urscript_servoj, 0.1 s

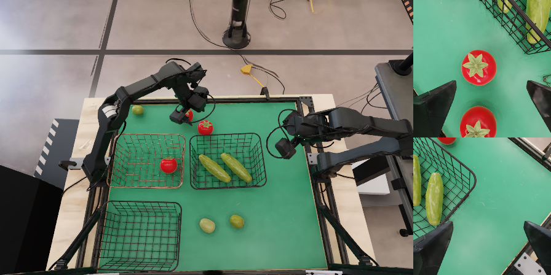R joints -4 59 67 -79 19 41, 69 -273 223, 35 30 -89, 66 -75 1, 79. L joints 36 128 118 -75 23 72, 215 53 129, -26 -32 -91, -80 60 2, 79. Camera -309 12 1033, 43 0 -90, -2 -100 -1
servoj([-0.0752, 1.0239, 1.1695, -1.3803, 0.3338, 0.7163]) # right
rq_move(4) # right
servoj([0.6316, 2.2285, 2.0559, -1.3047, 0.3978, 1.2596]) # left
rq_move(1) # left

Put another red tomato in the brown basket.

rq_move(0) # right
servoj([0.6331, 2.2960, 2.1440, -1.3505, 0.3868, 1.3277]) # left
rq_move(0) # left
